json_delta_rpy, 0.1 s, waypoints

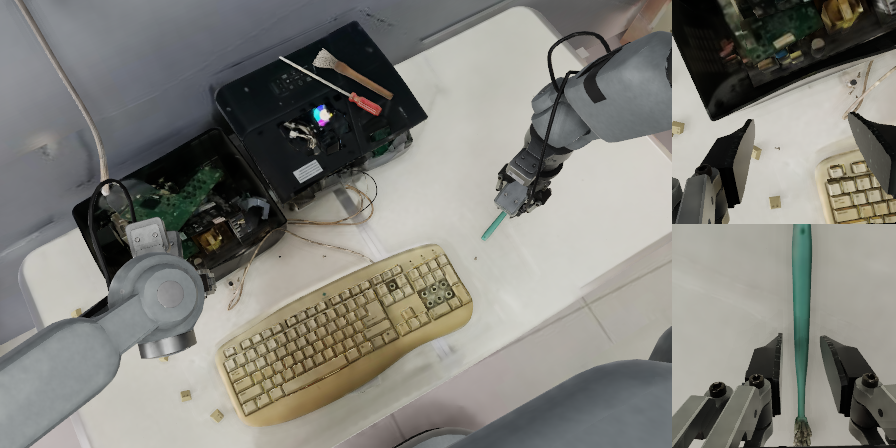R 376 -436 18, -2 5 -100, 92 39 0, 28. L 445 150 167, 31 4 -95, -17 -98 -10, 59. Camera 118 47 1052, 33 -16 -93, -44 -90 0

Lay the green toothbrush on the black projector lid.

{"right": {"position": {"x": 0.8, "y": -0.9, "z": -5.2}, "rotation": {"roll": -0.1, "pitch": -0.2, "yaw": 0.6}, "grip": 0.00}, "left": {"position": {"x": 0.0, "y": -0.3, "z": 0.3}, "rotation": {"roll": -0.1, "pitch": 0.4, "yaw": 0.2}, "grip": 0.60}}
